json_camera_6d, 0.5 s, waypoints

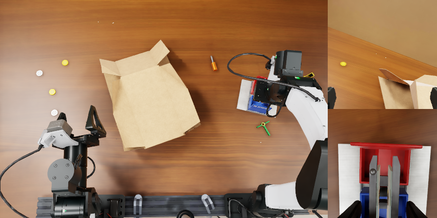R 323 -49 884, 8 0 100, 97 22 -8, 45. L -231 13 740, -7 -93 37, 94 -19 -29, 92. Camera 896, 0 -30 -95
{"right": {"position": [0.323, -0.049, 0.884], "rotation": [0.215, -0.976, -0.019, 0.973, 0.216, -0.075], "gripper": 0.045}, "left": {"position": [-0.231, 0.013, 0.740], "rotation": [-0.340, -0.324, -0.883, 0.937, -0.190, -0.292], "gripper": 0.092}}

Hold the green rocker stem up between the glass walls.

{"right": {"position": [0.323, -0.076, 0.814], "rotation": [0.221, -0.968, -0.118, 0.971, 0.229, -0.062], "gripper": 0.045}, "left": {"position": [-0.182, -0.015, 0.715], "rotation": [-0.365, -0.459, -0.810, 0.929, -0.133, -0.344], "gripper": 0.083}}
